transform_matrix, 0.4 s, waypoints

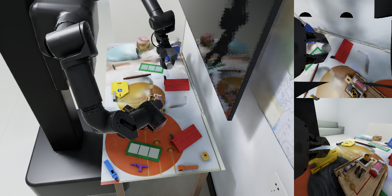R 154 -28 60, -49 74 -47, 38 -31 -87, 17. L 446 265 139, 29 20 -94, -88 -32 -34, 43. Camera 194 -895 1032, 7 70 -71, 100 -9 0
right matrix: 0.786 0.376 -0.490 0.154 0.605 -0.305 0.736 -0.028 0.127 -0.875 -0.467 0.060; gripper: 0.017
left matrix: 0.371 -0.882 0.289 0.446 -0.925 -0.323 0.201 0.265 -0.084 -0.342 -0.936 0.139; gripper: 0.043

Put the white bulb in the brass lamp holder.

left matrix: 0.465 -0.804 0.370 0.384 -0.823 -0.547 -0.155 0.177 0.326 -0.232 -0.916 0.161; gripper: 0.000
